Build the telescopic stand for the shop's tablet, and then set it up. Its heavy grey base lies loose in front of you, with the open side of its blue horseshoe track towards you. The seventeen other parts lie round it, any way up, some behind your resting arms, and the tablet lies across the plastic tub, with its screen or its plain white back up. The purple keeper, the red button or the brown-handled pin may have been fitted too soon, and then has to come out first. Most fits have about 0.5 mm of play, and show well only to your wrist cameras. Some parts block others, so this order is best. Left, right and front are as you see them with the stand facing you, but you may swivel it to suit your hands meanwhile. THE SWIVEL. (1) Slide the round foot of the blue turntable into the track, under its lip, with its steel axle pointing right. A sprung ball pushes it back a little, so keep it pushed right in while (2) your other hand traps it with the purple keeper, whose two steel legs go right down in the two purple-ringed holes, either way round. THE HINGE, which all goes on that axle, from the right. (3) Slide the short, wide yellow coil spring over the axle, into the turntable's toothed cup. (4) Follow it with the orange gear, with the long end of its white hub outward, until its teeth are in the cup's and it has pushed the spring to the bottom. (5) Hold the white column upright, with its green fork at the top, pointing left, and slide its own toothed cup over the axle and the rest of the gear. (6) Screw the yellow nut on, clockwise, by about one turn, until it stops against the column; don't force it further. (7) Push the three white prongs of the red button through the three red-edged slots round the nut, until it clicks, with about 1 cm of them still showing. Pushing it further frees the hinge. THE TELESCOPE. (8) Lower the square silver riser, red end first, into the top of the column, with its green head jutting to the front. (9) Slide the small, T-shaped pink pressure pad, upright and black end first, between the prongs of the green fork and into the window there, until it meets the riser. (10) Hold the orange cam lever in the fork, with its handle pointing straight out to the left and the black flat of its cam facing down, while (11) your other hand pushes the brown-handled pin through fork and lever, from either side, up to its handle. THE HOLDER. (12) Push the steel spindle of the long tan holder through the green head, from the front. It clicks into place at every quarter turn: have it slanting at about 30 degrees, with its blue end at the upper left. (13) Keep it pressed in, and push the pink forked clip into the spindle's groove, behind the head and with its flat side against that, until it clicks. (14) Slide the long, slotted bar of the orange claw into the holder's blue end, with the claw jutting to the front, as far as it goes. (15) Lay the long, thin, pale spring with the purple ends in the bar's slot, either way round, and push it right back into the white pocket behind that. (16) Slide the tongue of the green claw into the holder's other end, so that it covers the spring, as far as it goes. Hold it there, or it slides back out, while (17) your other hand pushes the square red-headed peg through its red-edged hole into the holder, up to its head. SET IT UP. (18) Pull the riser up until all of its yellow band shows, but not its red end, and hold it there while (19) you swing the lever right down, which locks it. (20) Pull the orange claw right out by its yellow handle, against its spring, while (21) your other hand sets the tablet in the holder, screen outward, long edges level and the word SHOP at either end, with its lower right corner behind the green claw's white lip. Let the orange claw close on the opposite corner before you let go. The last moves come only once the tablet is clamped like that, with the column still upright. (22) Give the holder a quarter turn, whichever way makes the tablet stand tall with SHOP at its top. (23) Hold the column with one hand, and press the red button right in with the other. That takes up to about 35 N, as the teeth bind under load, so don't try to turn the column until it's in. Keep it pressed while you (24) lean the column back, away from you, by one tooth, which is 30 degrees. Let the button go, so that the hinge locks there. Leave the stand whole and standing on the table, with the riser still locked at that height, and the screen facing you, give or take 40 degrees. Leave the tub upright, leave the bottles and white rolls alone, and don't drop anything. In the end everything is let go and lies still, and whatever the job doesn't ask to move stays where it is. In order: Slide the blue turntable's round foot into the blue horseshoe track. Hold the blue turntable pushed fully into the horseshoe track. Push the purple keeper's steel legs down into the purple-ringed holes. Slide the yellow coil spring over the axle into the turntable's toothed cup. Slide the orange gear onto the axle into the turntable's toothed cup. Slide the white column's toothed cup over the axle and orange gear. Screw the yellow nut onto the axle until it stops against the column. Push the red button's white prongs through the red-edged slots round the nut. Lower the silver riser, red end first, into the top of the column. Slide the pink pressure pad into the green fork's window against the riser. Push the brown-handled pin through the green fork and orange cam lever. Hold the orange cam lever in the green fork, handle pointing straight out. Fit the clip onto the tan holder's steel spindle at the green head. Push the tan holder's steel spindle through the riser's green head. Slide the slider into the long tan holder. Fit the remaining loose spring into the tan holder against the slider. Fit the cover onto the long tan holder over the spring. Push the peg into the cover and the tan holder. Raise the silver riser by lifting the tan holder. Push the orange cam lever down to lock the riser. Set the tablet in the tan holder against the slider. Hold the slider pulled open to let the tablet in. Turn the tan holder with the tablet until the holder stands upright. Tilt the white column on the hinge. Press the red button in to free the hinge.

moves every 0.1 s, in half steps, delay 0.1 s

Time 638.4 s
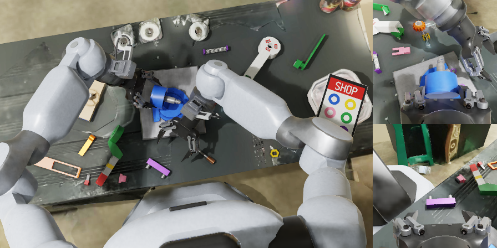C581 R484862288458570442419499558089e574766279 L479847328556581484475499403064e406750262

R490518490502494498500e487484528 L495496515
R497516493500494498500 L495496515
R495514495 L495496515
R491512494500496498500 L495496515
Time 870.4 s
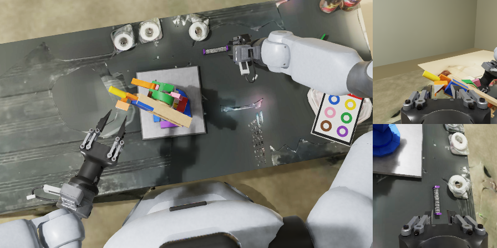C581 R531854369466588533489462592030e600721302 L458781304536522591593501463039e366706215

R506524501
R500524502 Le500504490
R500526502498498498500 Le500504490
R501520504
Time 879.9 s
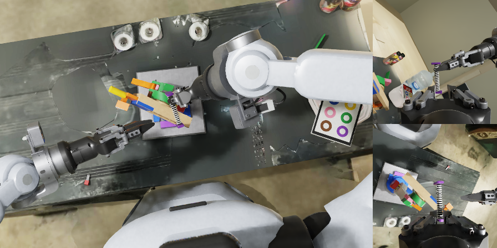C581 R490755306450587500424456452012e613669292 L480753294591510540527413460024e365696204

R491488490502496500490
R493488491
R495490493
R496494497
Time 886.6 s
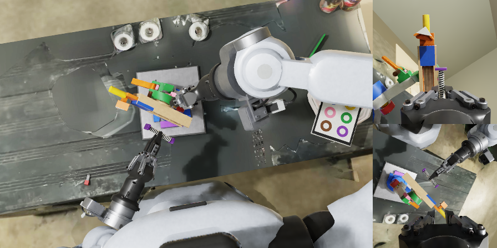C581 R492746304450587500425457450020e616666288 L481793296540503592550416480011e383742192

L499538506502486498490e553546450
L495528503502490500490
L498516510
L503506517e529516473
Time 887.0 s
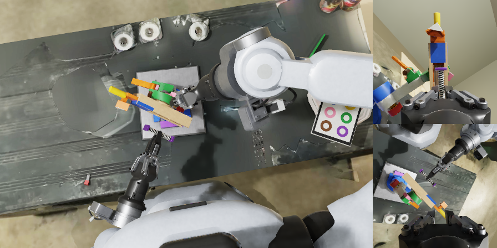C581 R492746304450587500425457450020e616666288 L481798296534502594551416483011e390748185

L507500519e535518463
L499502516
L500502514500496500490
L504502515e533516473
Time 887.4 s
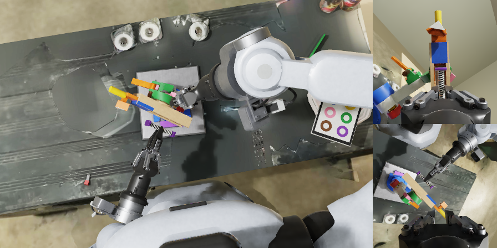C581 R492746304450587500425457450020e616666288 L482799300533502594551416483011e395751181

L506500515e539516464
L497502508
L495502503
hold
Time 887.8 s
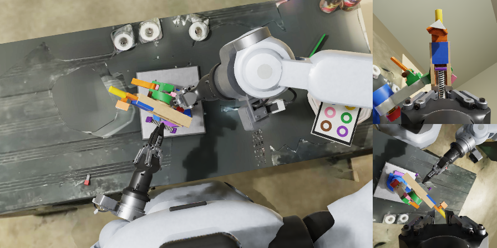C581 R492746304450587500425457450020e616666288 L483799302532501595552416484011e400754177

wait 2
L506500511
L510500522
L510498524500502500490e529516487
L507498517e532514479
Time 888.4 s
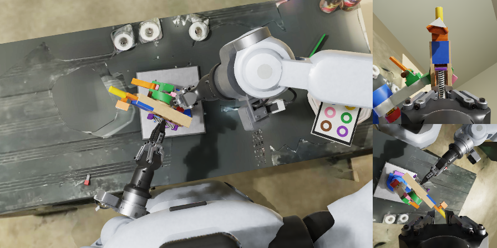C581 R492746304450587500425457450020e616666288 L485799305534502594551416483011e402755177

L498500512
L501500508
L503500507
L501498508e523508484
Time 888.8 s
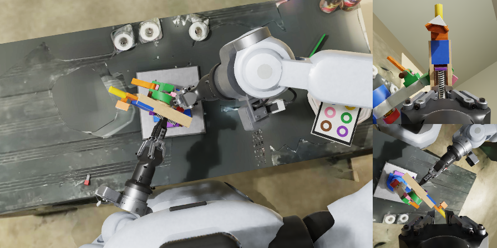C581 R492746304450587500425457450020e616666288 L485799307533502594551416483011e406757175

L502500511e530510481
L500500510
L502498513
L504500513
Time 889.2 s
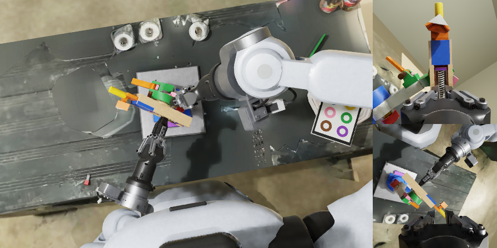C581 R492746304450587500425457450020e616666288 L486799308533502594551416483011e409758174

L506498513
L506500513e519510497
L505498509e517508495
hold
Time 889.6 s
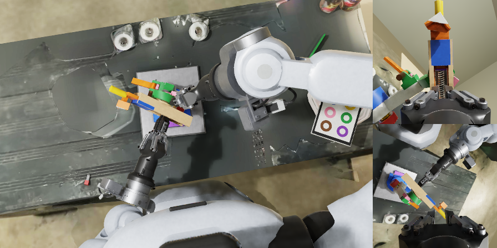C581 R492746304450587500425457450020e616666288 L486799311533502594551416483011e411760174

hold
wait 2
L500500500500500500514
L500500500500500500509
L500500500500500500507
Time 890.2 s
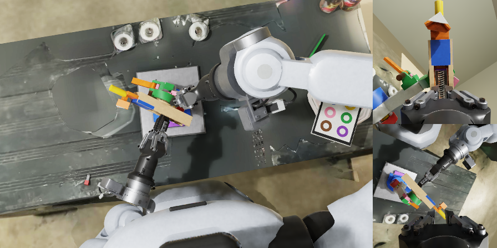C581 R492746304450587500425457450020e616666288 L486799311533502594551416483014e412760174

hold
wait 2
L497500491
L494500485
L491500472
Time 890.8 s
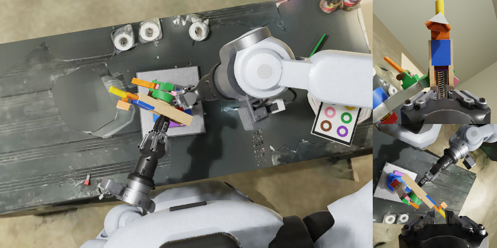C581 R492746304450587500425457450020e616666288 L486799310533502594551416483015e411759173

L487498467
L490500474e502484474
L491500480e508488475
L493498483
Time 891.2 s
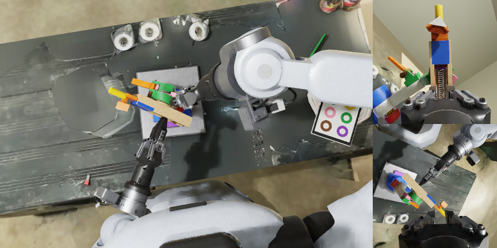C581 R492746304450587500425457450020e616666288 L484799304533502594551416483019e410756169

L495500483
L494498485
L493500485
L493498485e510490479
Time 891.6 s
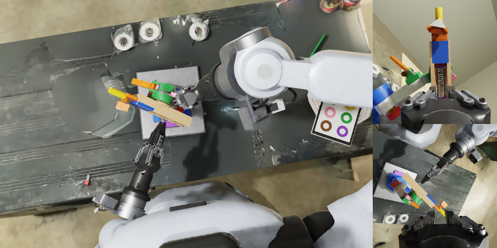C581 R492746304450587500425457450020e616666288 L483799302533502594551416483019e411754166

L493500485e512490478
L495500491
hold
hold
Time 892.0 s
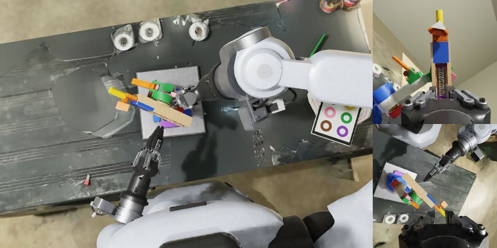C581 R492746304450587500425457450020e616667287 L482799299533502594552416483019e411753163

hold
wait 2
R523494506502494498530 L486508477499500504512
R546486514503488496530 L472518453496502510512
R554502526505484497522 L458536448493504517508
